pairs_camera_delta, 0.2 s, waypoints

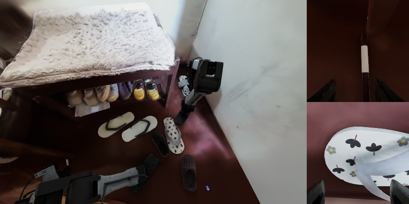R 294 -103 873, 18 53 83, -20 -80 56, 72. L -497 381 608, -38 -16 91, 86 -43 28, 43. Camera 750, 1 -52 -86

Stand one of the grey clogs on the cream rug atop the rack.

R: position x=-7 y=-31 z=-29 rotation rx=+3.6 ry=+0.7 rz=+0.3 | L: position x=+11 y=+7 z=+17 rotation rx=+0.6 ry=+1.2 rz=-1.3 grip=-1
